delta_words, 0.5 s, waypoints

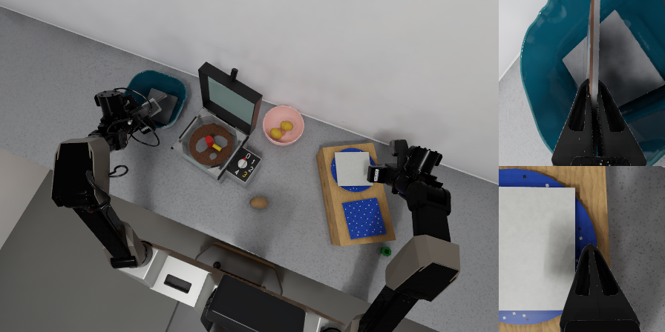R 413 784 192, -1 86 50, 100 0 2, 0. L -342 783 406, 21 63 75, 48 60 -64, 6. Camera 907, 0 97 24, 100 0 0

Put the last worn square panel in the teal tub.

R right 0 tipaway 0 L right 2 down 17 away 3 tipaway 0 open 13
